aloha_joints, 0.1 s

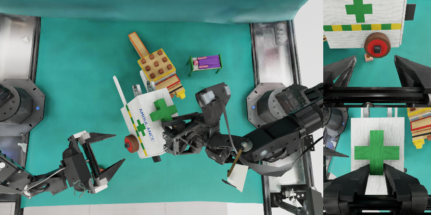R joints 28 -6 14 -42 63 117, -84 -59 279, 35 61 -71, 37 -79 -49, 22. L joints -46 -1 29 70 61 -102, -149 84 215, 38 -79 -49, -92 -38 -10, 65. Camera -145 -12 826, 18 -5 -98, 0 -100 5
[-0.797, -0.019, 0.508, 1.219, 1.066, -1.777, 0.99, 0.494, -0.107, 0.244, -0.739, 1.092, 2.036, 0.33]

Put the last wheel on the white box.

[-0.882, -0.075, 0.507, 1.155, 1.137, -1.735, 1.00, 0.494, -0.107, 0.244, -0.739, 1.092, 2.036, 0.00]
